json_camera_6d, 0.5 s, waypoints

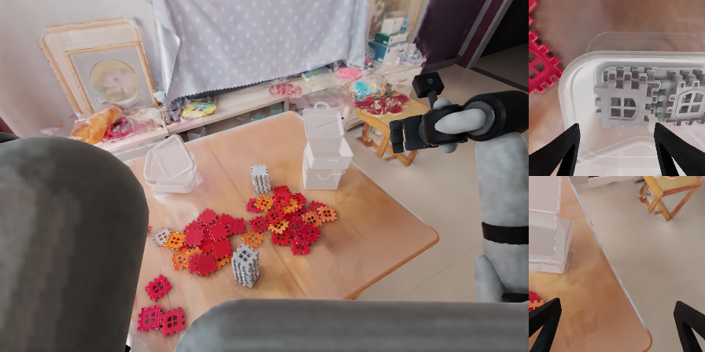R 339 -93 592, 14 -5 99, 98 -15 -15, 89. L -336 340 525, 0 69 72, -37 67 -64, 60. Base. Camera 681, 0 -69 -72
{"right": {"position": [0.339, -0.093, 0.592], "rotation": [-0.159, -0.987, -0.031, 0.977, -0.153, -0.147], "gripper": 0.089}, "left": {"position": [-0.336, 0.340, 0.525], "rotation": [0.928, 0.266, -0.262, -0.373, 0.668, -0.644], "gripper": 0.060}, "base": [0.000, 0.000, 0.000]}

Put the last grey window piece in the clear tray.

{"right": {"position": [0.339, -0.093, 0.592], "rotation": [-0.159, -0.987, -0.031, 0.977, -0.153, -0.146], "gripper": 0.089}, "left": {"position": [-0.329, 0.277, 0.549], "rotation": [0.877, 0.342, -0.339, -0.481, 0.630, -0.610], "gripper": 0.068}, "base": [0.000, 0.000, 0.000]}
